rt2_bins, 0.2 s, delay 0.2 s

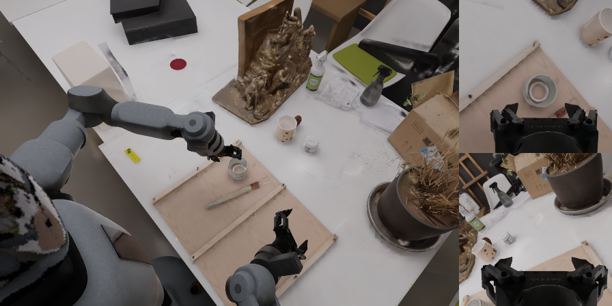R 488 -146 227, 83 15 -54, -14 -88 -46, 101. L 490 197 145, 38 -1 -93, 71 -64 29, 83. Camera 165 -216 1054, 32 41 -85, 79 -62 0

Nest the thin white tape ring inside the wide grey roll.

0 128 128 128 128 128 128 1 125 128 131 131 126 126 0
